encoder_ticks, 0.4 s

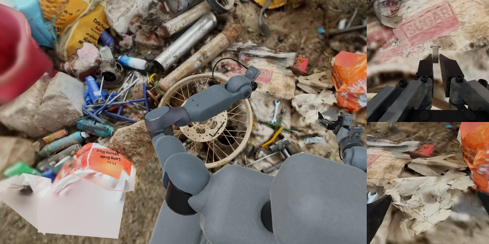R joints -71 61 33 93 17 -27 -20, 535 -331 200, 79 20 -58, 26 -96 2, 101. L joints 27 -62 27 -81 -70 42 -29, 595 51 169, 53 -24 -81, -35 -93 5, 10. Camera -14 217 1431, 24 7 -97, 29 -96 0
1235,2737,2426,3103,2244,1737,1823,101,2360,1337,2358,1126,1256,2521,1715,10

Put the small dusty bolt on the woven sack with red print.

1235,2737,2426,3103,2244,1737,1823,101,2286,1130,2413,1440,1220,2423,1663,0
